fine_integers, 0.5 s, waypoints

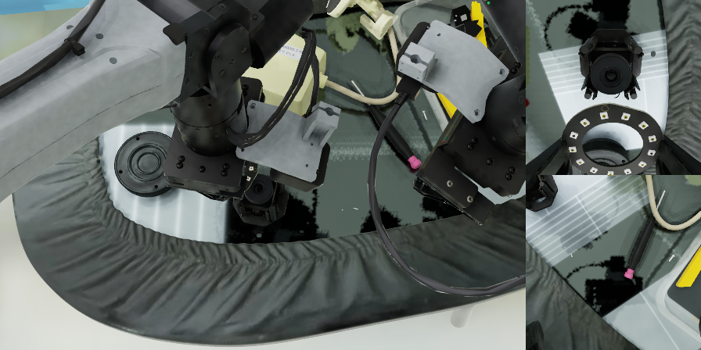R 245 -145 127, 24 33 -91, 81 -59 0, 98. L 259 62 84, 0 2 -100, -96 27 1, 54. Camera -2 0 700, 37 4 -93, -7 -100 -7
24503,-14498,12729,-25866,-13147,-5463,9751,25939,6161,8405,-18986,24940,213,5362

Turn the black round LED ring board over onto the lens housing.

24482,-14460,12710,-25910,-13123,-5382,9820,25265,3554,6492,-18961,24972,85,5032
